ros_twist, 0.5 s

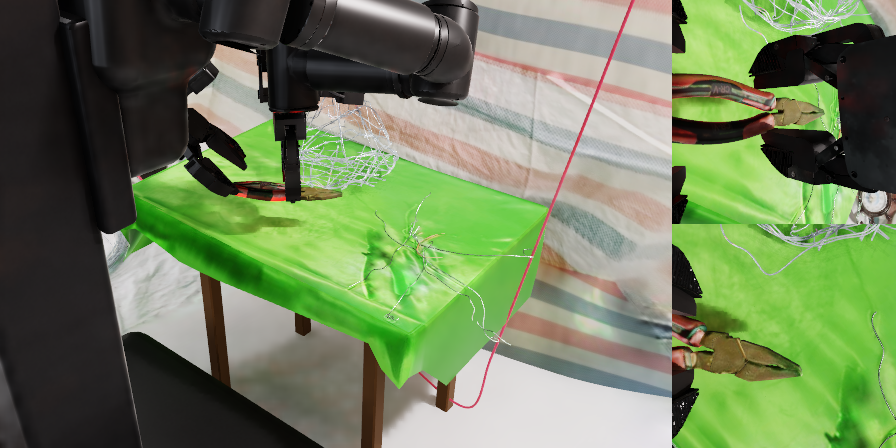R 295 -9 80, 0 -1 -100, -71 -71 1, 41. L 247 58 92, 41 -59 -70, -82 -58 1, 81. Camera -578 -798 755, 66 52 -54, 62 -78 0

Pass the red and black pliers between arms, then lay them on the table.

right_twist: {linear: {x: 0.000, y: 0.000, z: 0.000}, angular: {x: 0.00, y: 0.00, z: 0.00}}
right_gripper: {position: 0.000}
left_twist: {linear: {x: 0.013, y: -0.023, z: -0.026}, angular: {x: -0.02, y: 0.00, z: -0.01}}
left_gripper: {position: 0.081}
